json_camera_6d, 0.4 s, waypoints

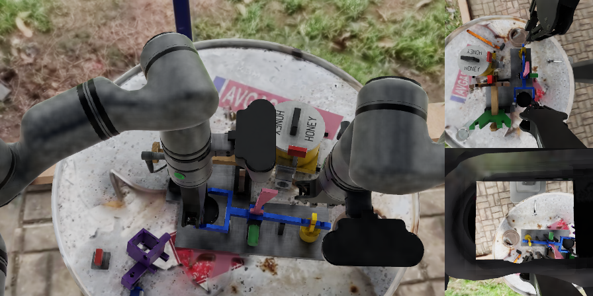R 140 73 758, 1 28 96, -100 -5 2, 17. L -37 98 804, 2 51 86, -13 85 -50, 3. Camera 846, 0 -51 -86
{"right": {"position": [0.140, 0.073, 0.758], "rotation": [-0.051, 0.960, -0.275, -0.999, -0.047, 0.022], "gripper": 0.017}, "left": {"position": [-0.037, 0.098, 0.804], "rotation": [0.992, 0.101, -0.078, -0.127, 0.854, -0.504], "gripper": 0.003}}

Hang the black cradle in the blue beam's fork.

{"right": {"position": [0.140, 0.073, 0.758], "rotation": [-0.050, 0.960, -0.275, -0.999, -0.046, 0.022], "gripper": 0.018}, "left": {"position": [-0.033, 0.103, 0.811], "rotation": [0.993, 0.096, -0.071, -0.119, 0.855, -0.505], "gripper": 0.000}}
